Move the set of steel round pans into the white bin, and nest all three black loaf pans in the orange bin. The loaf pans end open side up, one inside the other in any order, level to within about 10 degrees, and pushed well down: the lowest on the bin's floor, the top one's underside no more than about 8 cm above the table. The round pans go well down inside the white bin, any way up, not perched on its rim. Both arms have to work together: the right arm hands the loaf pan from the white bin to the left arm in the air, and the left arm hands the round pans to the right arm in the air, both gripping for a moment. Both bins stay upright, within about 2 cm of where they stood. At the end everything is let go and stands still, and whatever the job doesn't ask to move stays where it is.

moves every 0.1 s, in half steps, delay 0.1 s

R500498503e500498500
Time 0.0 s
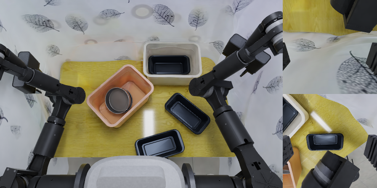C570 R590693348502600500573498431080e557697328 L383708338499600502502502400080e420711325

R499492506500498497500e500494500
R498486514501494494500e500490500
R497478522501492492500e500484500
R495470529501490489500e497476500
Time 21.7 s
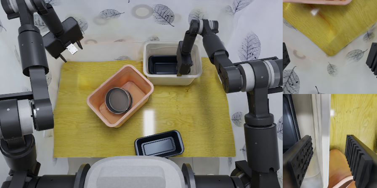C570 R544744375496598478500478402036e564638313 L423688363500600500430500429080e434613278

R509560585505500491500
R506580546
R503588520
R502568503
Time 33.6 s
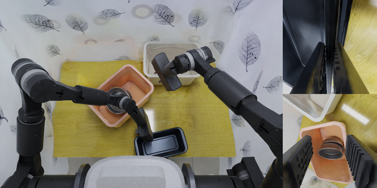C570 R514708346484594529547533418036e570597263 L506766290532591474480533592007e423637308

L500564497
L499558496
L498536497
L498518497
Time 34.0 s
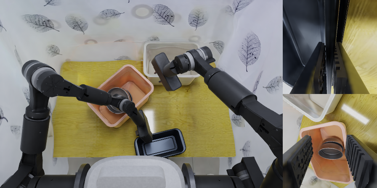C570 R514708346484594529547533418036e570597263 L505777290533590472479536591007e423646314

L500506500e493514511
Le492510509
hold
hold
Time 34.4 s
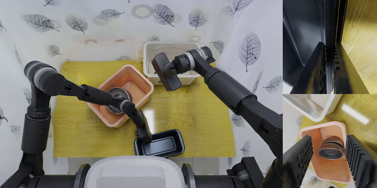C570 R514708346484594529547533418036e570597263 L505778290533590472480535591007e423648315

hold
L500500500500500500529
L500500500500500500529
L500500500500500500518
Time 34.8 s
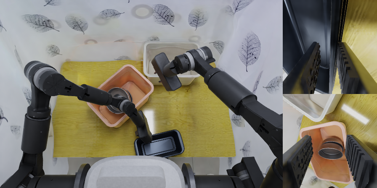C570 R514708346484594529547533418036e570597263 L505778290533590472480535591035e423648315

hold
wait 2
L500488500
L500478500
L495450509500492503500
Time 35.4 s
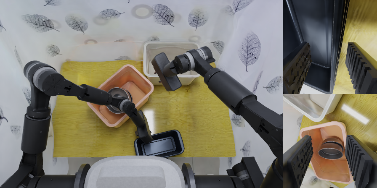C570 R514708346484594529547533418036e570597263 L505776290533590472480536591036e422646314

L490426516501486507500
L478402540500470513500
L468390559498454520500e469404438
L459386574494444525500e468410434
